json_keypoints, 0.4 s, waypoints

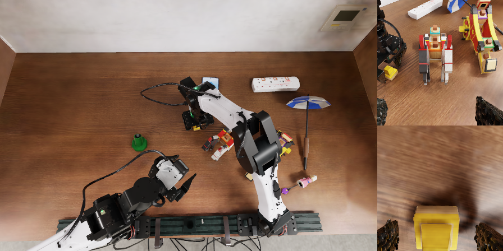R 373 -24 18, 0 1 -100, 26 -97 -1, 60. L 161 30 203, 60 -69 -41, -76 -65 -1, 74. Camera 14 29 860, 39 -2 -92, -2 -100 1
{"right": {"points": [372.8, -24.3, 138.3, 362.6, 15.1, 18.6, 383.4, -62.1, 18.1]}, "left": {"points": [88.9, 112.6, 252.9, 125.2, -0.4, 202.7, 196.4, 61.0, 204.0]}}

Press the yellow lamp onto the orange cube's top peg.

{"right": {"points": [373.2, -24.0, 137.0, 363.5, 12.6, 17.2, 383.1, -59.3, 16.8]}, "left": {"points": [88.9, 112.7, 253.0, 125.2, -0.4, 202.9, 196.4, 61.0, 204.1]}}
